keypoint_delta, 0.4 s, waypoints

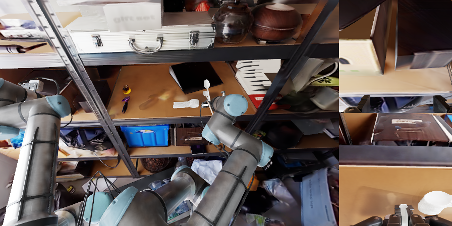R 212 567 571, -3 70 72, -100 0 -4, 10. L -547 518 490, 1 88 48, 100 -2 1, 88. Camera 637, -2 74 67, 100 2 0

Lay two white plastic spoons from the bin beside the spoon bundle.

R500503509492514485511514486
